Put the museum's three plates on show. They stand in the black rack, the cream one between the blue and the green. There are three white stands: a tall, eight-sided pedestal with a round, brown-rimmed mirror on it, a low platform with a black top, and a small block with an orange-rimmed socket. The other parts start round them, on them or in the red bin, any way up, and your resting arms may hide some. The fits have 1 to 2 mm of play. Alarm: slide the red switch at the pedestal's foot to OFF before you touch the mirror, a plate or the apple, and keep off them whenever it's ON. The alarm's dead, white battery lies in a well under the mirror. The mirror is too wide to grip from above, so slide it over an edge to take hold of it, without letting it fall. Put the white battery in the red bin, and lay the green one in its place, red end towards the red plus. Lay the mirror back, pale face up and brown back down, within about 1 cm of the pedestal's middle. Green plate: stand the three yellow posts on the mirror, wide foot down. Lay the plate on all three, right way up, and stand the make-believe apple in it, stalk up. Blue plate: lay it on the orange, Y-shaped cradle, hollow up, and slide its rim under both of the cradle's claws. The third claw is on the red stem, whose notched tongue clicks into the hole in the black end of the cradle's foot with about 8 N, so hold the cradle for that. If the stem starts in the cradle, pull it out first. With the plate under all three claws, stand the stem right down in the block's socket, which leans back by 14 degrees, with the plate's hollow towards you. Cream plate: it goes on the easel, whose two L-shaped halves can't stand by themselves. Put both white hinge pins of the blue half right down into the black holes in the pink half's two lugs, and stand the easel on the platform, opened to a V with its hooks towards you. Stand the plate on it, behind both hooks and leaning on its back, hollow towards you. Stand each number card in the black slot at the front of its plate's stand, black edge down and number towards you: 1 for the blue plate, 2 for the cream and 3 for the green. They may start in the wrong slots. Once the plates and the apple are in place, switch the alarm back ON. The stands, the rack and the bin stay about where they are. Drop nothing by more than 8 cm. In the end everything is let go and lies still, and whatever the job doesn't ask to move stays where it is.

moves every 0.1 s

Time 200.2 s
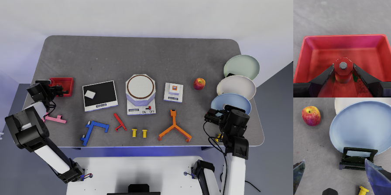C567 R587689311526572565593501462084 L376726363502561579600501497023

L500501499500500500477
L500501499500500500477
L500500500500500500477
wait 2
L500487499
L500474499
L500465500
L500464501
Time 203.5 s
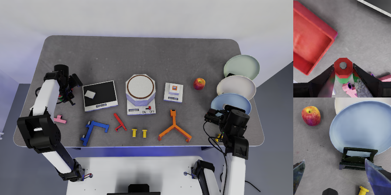C567 R587689311526572565593501462084 L396713340469595505553522418023

L515523470467521524490
L515525471467521523490
L510530477474515518490
L505534481481510513490
L499529489490505508490
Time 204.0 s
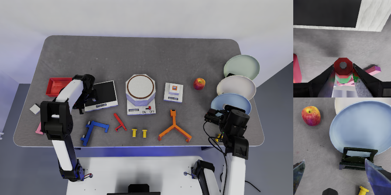C567 R587689311526572565593501462084 L403726332445582482527498404023

L497524494495502504490
L497513497498501502490
L497506496497501502490
L497502495497501502490
L498501495497500502490
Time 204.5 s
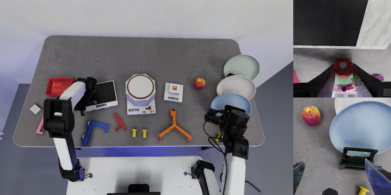C567 R587689311526572565593501462084 L403731333444581483526498404023

L498501495497500502490
L498501494497500502490
L498501495497500501490
L499501496
L500501498
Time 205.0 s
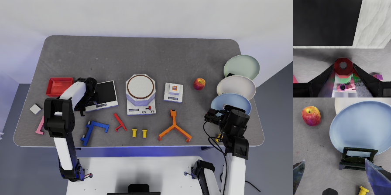C567 R587689311526572565593501462084 L403731332442580481526496404023

hold
hold
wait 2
L501500500500500500514
L500500500500500500512
L500500500500500500510
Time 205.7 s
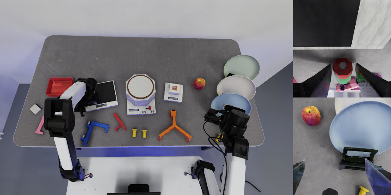C567 R587689311526572565593501462084 L403731331442579480526495404034

hold
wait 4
L509488502
L518477504
L533470507503499494500
L542468509505497488500
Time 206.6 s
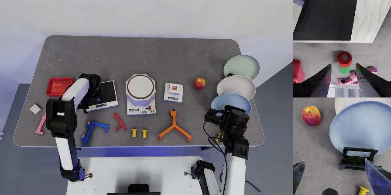C567 R587689311526572565593501462084 L411723335446582482526497404034

L554471513509495479500
L562476515511493472500
L567479517512493468500
L568479518513492467500
L568479519514492467500
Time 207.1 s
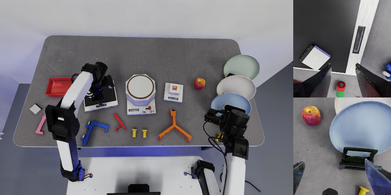C567 R587689311526572565593501462084 L438712343486599497536502407034

L569478522515492467500
L570476524516493467500
L570475525516493466500
L558478521513493472500
L547482518510494477500
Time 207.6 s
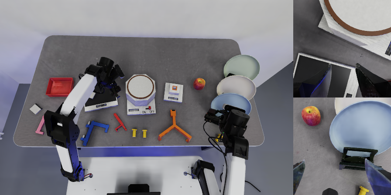C567 R587689311526572565593501462084 L466704352530593519547503412034

L526488512507497487500
L511492508504498493500
L503495504503499498500
L502495503
L501495503
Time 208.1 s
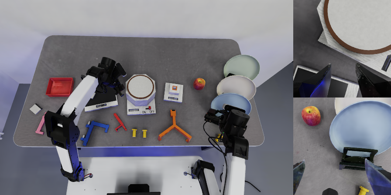C567 R587689311526572565593501462084 L470703353536590523549502413034

L501495504
L501497503
L501499502
hold
hold
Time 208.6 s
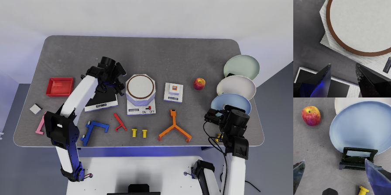C567 R587689311526572565593501462084 L470702354537589525549504413034

hold
L506509501500500499465
L511519503500500499465
L512517502500500500479
L512511501
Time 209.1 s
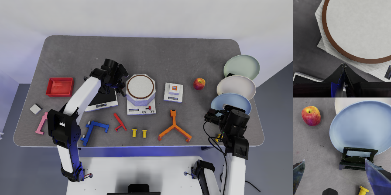C567 R587689311526572565593501462084 L474706355538589525549504413000

L512505501
L515504502
L517503502
L518502501
L518504499
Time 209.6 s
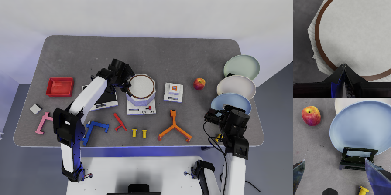C567 R587689311526572565593501462084 L481706356538589526549505413000

L516504499
L509504500
L502504500
L499504500
L498504500
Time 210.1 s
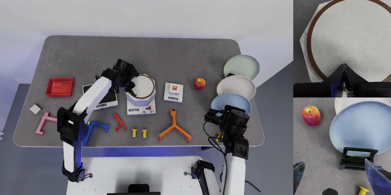C567 R587689311526572565593501462084 L485706356538589526549504413000

L498504500
L498504500
L498504500
L498504500
L499503500
L499503500
L499503500
L499502500
L487490499
L476477498
L462481498
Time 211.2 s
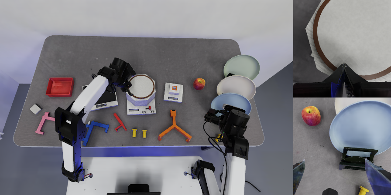C567 R587689311526572565593501462084 L479705355536590524551503414000

L460487499502502498500
L478494498501504498500
L496494499502504498500
L507491498502503497500
L507491499502502497500
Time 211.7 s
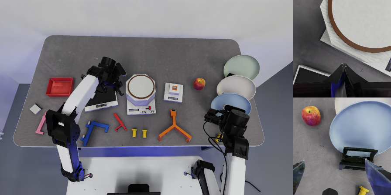C567 R587689311526572565593501462084 L470704355535591523550503413000

L505490500502502497500
L505490500502502497500
L504492500502501498500
L503495501
L501497501
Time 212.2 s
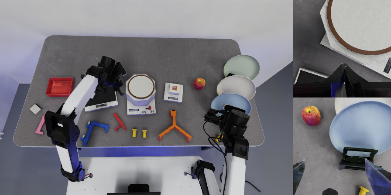C567 R587689311526572565593501462084 L470702355537589524549503413000

hold
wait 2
L504505500
L507510501
L509513501
L509515501
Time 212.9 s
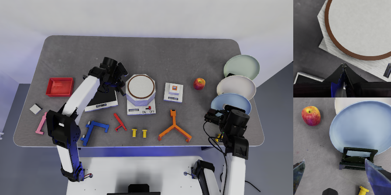C567 R587689311526572565593501462084 L473704355539589525548504413000

L508513501
L508510501
L510507501
L513506502
L514504502
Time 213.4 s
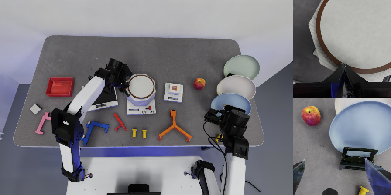C567 R587689311526572565593501462084 L479706355539589525548503413000

L514504501
L514504500
L514504501
L508505500
L501506500
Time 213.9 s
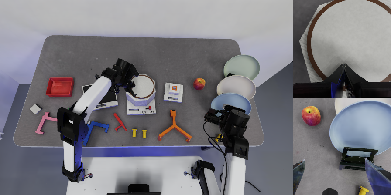C567 R587689311526572565593501462084 L486706355539589525548504412000

L498505500
L497505501
L497505501
L497505501
L497504500
L497504500
L498503500
L498503500
L498503500
L498503500
L486490499
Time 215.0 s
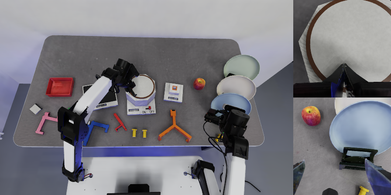C567 R587689311526572565593501462084 L486706356539589525548503412000

L474476499
L461481498
L462487499502503498500
L480494498502504497500
L498494499502504497500
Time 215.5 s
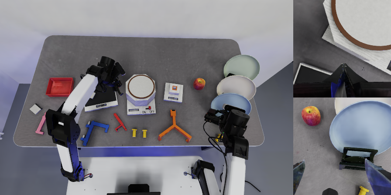C567 R587689311526572565593501462084 L468705355535591523551502414000

L509490499503504497500
L509489499503503496500
L508489500503503496500
L507489500503502497500
L505492500502502498500
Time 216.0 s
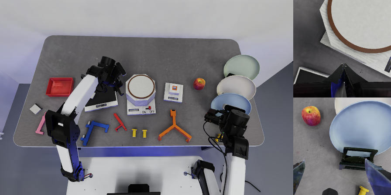C567 R587689311526572565593501462084 L470703355537590524549503413000

L503495501
L502497500
hold
hold
hold
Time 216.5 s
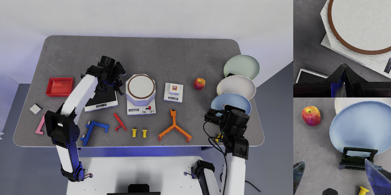C567 R587689311526572565593501462084 L470702355538589524548503412000

hold
L504505500
L508510501
L510513501
L510515501
L508513501
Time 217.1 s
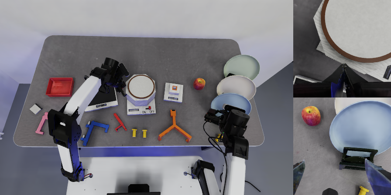C567 R587689311526572565593501462084 L475705355539589524547504412000

L507509502
L510506502
L512505502
L514503502
L514503501
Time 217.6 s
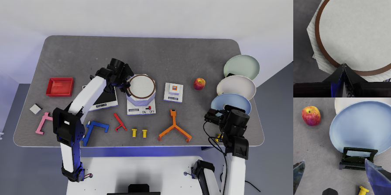C567 R587689311526572565593501462084 L481706356539589525547504412000

L515504500
L513504500
L507505501
L501505501
L498504501
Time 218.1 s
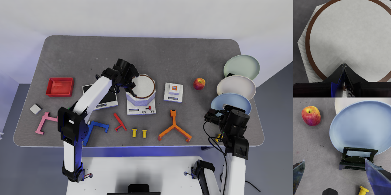C567 R587689311526572565593501462084 L486706355539589524546504411000

L497504501
L497504501
L497504501
L498504500
L498503500
L498503500
L498503500
L498503500
L498502500
L498502500
L491488500498495499500
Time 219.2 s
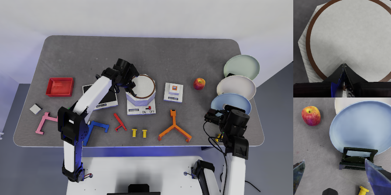C567 R587689311526572565593501462084 L486706355539589524548503412000

L484474500497491498500
L483477500493477494500
L491483500492465489500
L494491501490458486500
L495494502490456485500
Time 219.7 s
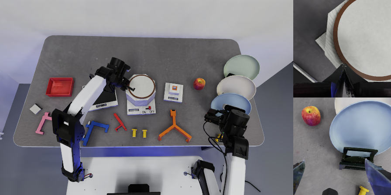C567 R587689311526572565593501462084 L477704355533590528582487444000

L496493503491457485500
L495493505491457486500
L500499504495471490500
L505504503498484493500
L508500502501494495500
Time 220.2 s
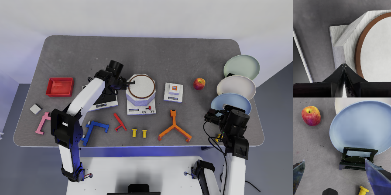C567 R587689311526572565593501462084 L475708356528590533596473491000

L508494503502498496500
L506492502503500497500
L506491502503501498500
L506491502503502498500
L506490502503502498500
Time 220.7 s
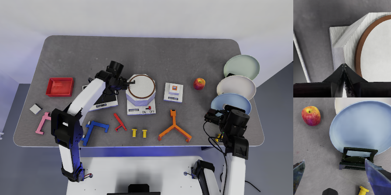C567 R587689311526572565593501462084 L475708357529590534596472492000

L505491501502501498500
L504493501
L503495500
L501498500
hold
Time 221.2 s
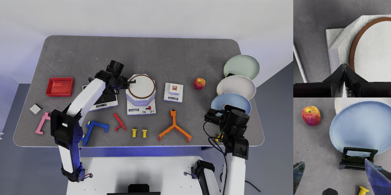C567 R587689311526572565593501462084 L476706357531589535595471491000

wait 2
L502503498
L504505497
L504505497
L503502499
L507501500
L511501501
